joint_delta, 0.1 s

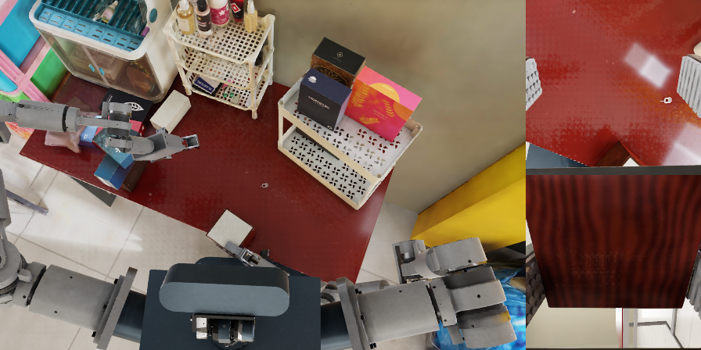R joints -84 99 6 -52 50 -53 60, 170 59 50, 49 87 -8, -4 -7 -100, 65. L joints 11 54 -9 -112 119 -63 66, 416 198 220, 34 -24 -91, 24 -91 33, 81. Camera -40 -48 1334, 33 1 -94, 4 -100 0

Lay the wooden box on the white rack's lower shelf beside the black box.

R486462506379539550419460
